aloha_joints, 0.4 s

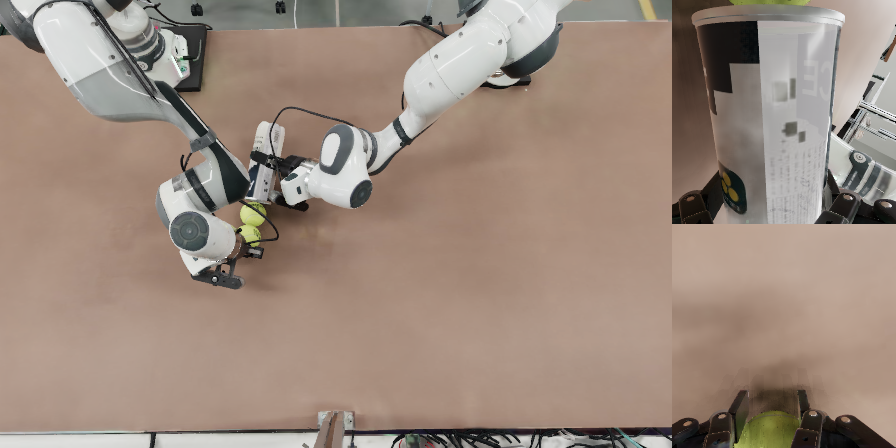R joints 15 43 12 -94 -3 129 40, 573 -225 21, -18 3 -98, -21 -98 1, 42. L joints -27 61 -35 -83 -52 137 7, 329 -179 74, -51 -72 -46, 14 -60 79, 75. Camera 864 34 1031, -34 -2 -94, 1 100 -2
[-0.469, 1.062, -0.605, -1.445, -0.900, 2.391, 0.126, 0.88, 0.262, 0.751, 0.203, -1.638, -0.048, 2.251, 0.692, 0.49]

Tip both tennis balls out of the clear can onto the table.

[-0.474, 1.070, -0.603, -1.430, -0.897, 2.381, 0.121, 0.41, 0.262, 0.749, 0.203, -1.641, -0.047, 2.251, 0.692, 0.49]
